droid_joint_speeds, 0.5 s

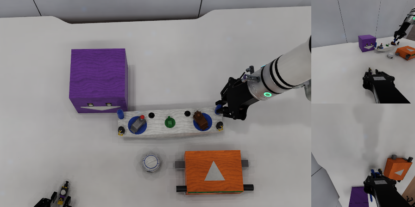R joints 67 104 -113 -21 83 67 98, 423 -84 77, 1 42 -91, -100 3 1, 13. L joints 34 -107 -73 -77 -128 31 301, 256 271 38, 76 -30 -57, -37 -93 -1, 26. Camera 162 78 931, 31 -2 -95, -8 -100 0

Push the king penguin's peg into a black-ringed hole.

[0.00, 0.00, 0.00, 0.00, 0.00, 0.00, 0.00, 1.00, 0.02, -0.04, -0.05, 0.05, -0.02, 0.04, 0.06, 0.60]
